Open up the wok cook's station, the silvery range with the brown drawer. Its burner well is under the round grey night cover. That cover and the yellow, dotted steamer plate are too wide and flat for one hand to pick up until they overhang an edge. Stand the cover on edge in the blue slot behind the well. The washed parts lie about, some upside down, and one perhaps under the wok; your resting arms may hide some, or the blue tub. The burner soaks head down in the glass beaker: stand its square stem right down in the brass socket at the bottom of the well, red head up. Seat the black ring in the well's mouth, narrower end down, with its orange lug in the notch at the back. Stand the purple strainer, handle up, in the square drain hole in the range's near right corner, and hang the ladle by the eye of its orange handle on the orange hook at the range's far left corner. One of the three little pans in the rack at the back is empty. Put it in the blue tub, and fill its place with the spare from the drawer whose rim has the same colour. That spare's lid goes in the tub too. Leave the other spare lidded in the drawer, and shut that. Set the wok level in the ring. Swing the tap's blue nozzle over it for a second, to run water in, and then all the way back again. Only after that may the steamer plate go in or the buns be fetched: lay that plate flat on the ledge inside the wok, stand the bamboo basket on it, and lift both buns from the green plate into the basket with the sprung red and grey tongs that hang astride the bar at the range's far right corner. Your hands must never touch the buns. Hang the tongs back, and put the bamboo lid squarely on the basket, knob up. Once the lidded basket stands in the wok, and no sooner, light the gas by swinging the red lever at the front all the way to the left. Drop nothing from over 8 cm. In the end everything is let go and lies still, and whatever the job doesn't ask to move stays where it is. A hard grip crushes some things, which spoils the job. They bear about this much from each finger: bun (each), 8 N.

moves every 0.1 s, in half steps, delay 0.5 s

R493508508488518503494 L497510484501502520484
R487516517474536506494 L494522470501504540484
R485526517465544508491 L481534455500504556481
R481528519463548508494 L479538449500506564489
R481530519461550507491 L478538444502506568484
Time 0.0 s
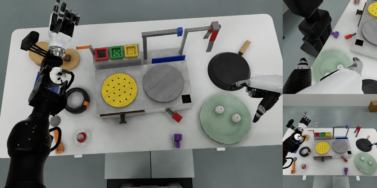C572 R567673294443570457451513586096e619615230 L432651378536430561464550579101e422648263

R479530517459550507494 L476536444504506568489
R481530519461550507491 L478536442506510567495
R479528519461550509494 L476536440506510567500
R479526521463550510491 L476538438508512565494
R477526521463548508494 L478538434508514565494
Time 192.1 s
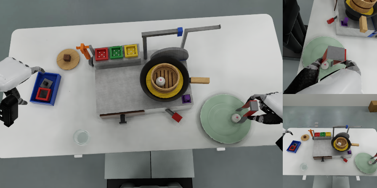C572 R576684292434575506490484598034e619606216 L413664307516599502544492589094e381598219

R496540500
R496538500
R498528498
R498520498
R500510498500500500482
R500504498500500500482
R500502498500500500490
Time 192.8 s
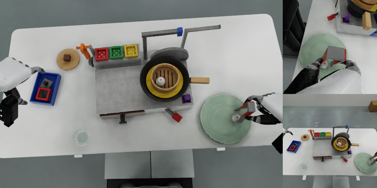C572 R576689293435576507488482598034e620608219 L413664307516599502544492589094e381598219

R500502498500500500493
R500502498498500500493
R500500498498500500493
hold
hold
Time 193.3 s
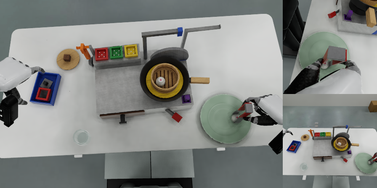C572 R576692292435576507489482598029e620610221 L413664307516599502544492589094e381598219

hold
hold
R500472500
R500446500
R483418515504496498490
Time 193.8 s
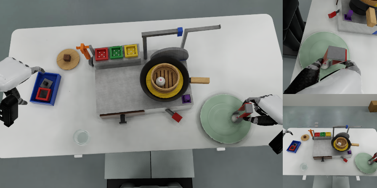C572 R576692292435576506489482598029e620610221 L413664307516599502544492589094e381598219

R464410524502490498490
R438404536502484500490
R425404543502482500490
R411410546504478500490
R403418548504476502490
R394428551502474502490
R392436555502474502490
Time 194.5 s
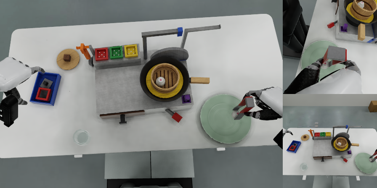C572 R571677294435576501484484597029e619605216 L413664307516599502544492589094e381598219

R384450557502472502490
R378460556500470502490
R374480556500470502490
R374496556502470502490
R395506541500476502490
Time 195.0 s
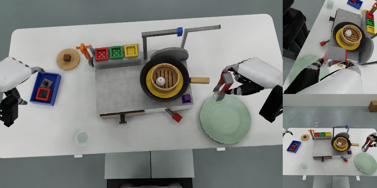C572 R549658306436576489466485593029e618609227 L413664307516599502544492589094e381598219

R416508531500480502490
R453504515500488502490
R480500505
R496498500
hold
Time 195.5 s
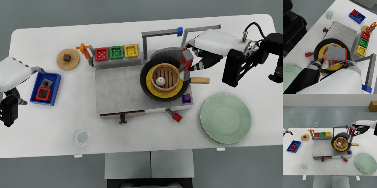C572 R523653320440576475446485583029e607614254 L413664307516599502544492589094e381598219

hold
R498514500498498500490
R498528500496496502490
R498540500
R498540500
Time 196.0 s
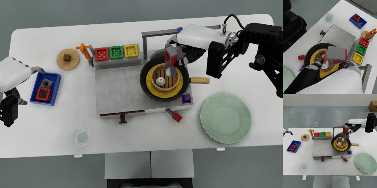C572 R515654323441576471441484579029e600617262 L413664307516599502544492589094e381598219

R498536500
R500530500
R500522500
R500516500
R500508500
hold
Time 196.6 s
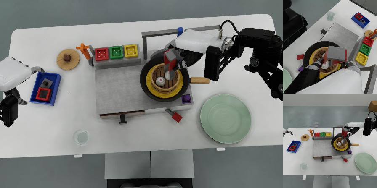C572 R514662323441575469439485578029e599619263 L413664307516599502544492589094e381598219

hold
hold
R500500500500500500514
R500500500500500500514
R500500500500500500508
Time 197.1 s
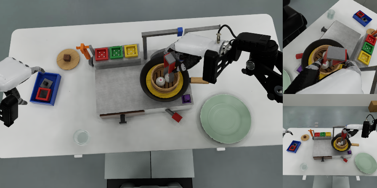C572 R514666323441575468439486578029e599621263 L413664307516599502544492589094e381598219

hold
hold
hold
hold
hold
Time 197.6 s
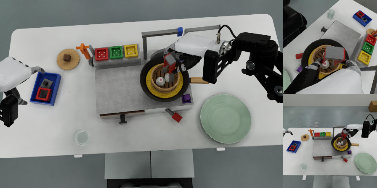C572 R514666323441575468439486578033e599621263 L413664307516599502544492589094e381598219

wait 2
R500484500 L501516520500496500496
R502468498 L501532540500492502500
R500442500 L506558563498488504486
R500428502 L509574579498486506487
R520452469502512500500 L512586585495484508483
R544486437502526500500 L514588587496484506489
R591506464498530498500 L516588589498486506490
R619502514498532498500 L514588589500486506495
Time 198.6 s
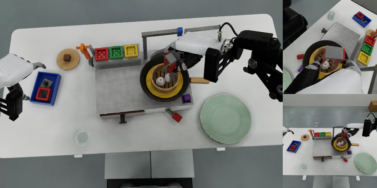C572 R515662322441574468439486578034e600620262 L413667314515599504540490591090e383598225

R623492556500528498500 L516586587498486506485
R616486572500522500500 L518586585498484506488
R609486581500520500500 L520572567498488504490
R603486585500518500500 L519560549498492502495
R592496588500518500500 L512532527
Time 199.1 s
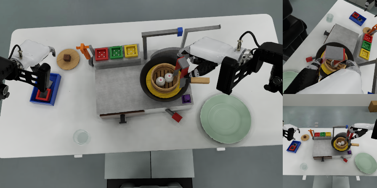C572 R525655316437574477452486587034e609615251 L414686337510599506525492596065e394604250

R586508594500518500500 L510516507
R562540590498520500500 L504506498
R542564591500522500500 L502504498
R507596571498518500500
R484612557498518502500
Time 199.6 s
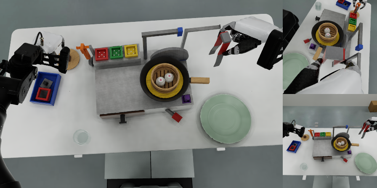C572 R553653334434575489469487594034e610615250 L416701354505600506514493599046e409620265

R473600540496514502500
R480580529496510500500
R487540517
R492518503
hold
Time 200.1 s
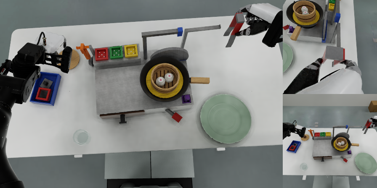C572 R566666356434575502487486598034e601622262 L416702355505600506514493599045e411622266

hold
hold
hold
R488500497498506504500
R476502494498512506500
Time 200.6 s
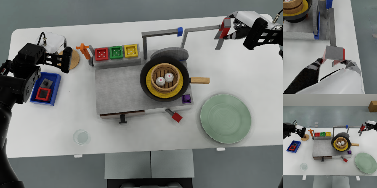C572 R563679361434575504493488599034e594630266 L416702355506600506514494599045e411622266

R467502490498506504500
R469502490
R468500496
R472502496
R482510497
R492514499
R496510500
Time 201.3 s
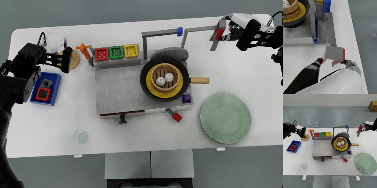C572 R558680360433574507498489599034e597630264 L416702355506600506514494599045e411622266

R500504500
hold
hold
R500502500500500500525
R500502500500500500525
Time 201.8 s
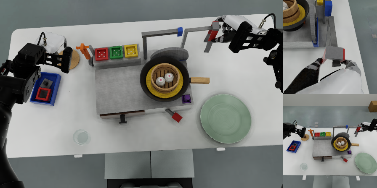C572 R554681359432573507498489599034e597631264 L416702355506600506514494599045e411622266

R500502500500500500515
R500500500500500500505
hold
hold
hold
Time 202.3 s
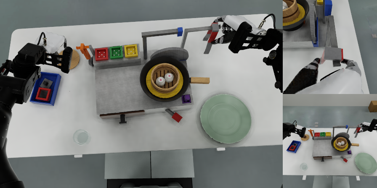C572 R554682359432573507498489599050e596631264 L416702355506600506514494599045e411622266

hold
hold
hold
hold
hold
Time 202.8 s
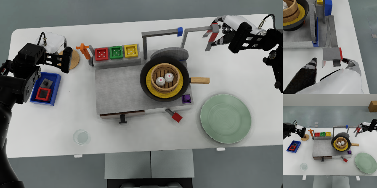C572 R554682359432573507498489599057e596631264 L416702355506600506514494599045e411622266

hold
hold
hold
hold
hold
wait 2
